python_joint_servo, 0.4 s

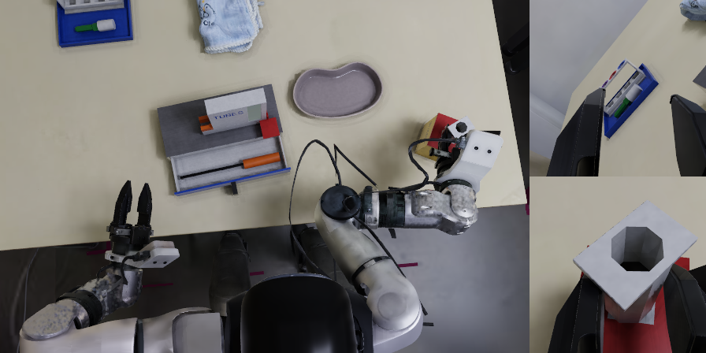R joints -71 12 -100 -31 -84 13 83, 292 -320 111, 86 -29 -41, -31 -95 1, 26. L joints 8 102 -55 -22 -3 -24 76, 228 239 136, 98 -19 8, -4 -58 -82, 33. Camera 114 31 921, 15 -1 -99, -7 -100 0
right.servo_j([-1.240, 0.214, -1.751, -0.549, -1.464, 0.233, 1.447])
right.gripper.move(0.026)
left.servo_j([0.146, 1.788, -0.959, -0.379, -0.045, -0.427, 1.320])
left.gripper.move(0.033)

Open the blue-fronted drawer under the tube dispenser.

right.servo_j([-1.298, 0.176, -1.711, -0.605, -1.585, 0.278, 1.534])
right.gripper.move(0.000)
